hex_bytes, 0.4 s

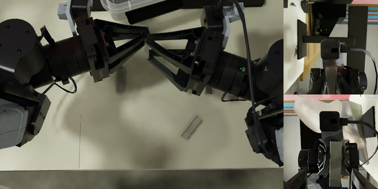R 30 517 236, -94 -1 34, 0 100 0, 52. L 7 526 260, 94 2 34, 1 -100 3, 13. Camera 713, 2 95 30, 100 -2 0

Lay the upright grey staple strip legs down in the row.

80C7F98018037FB80178B800800800800800800ED3
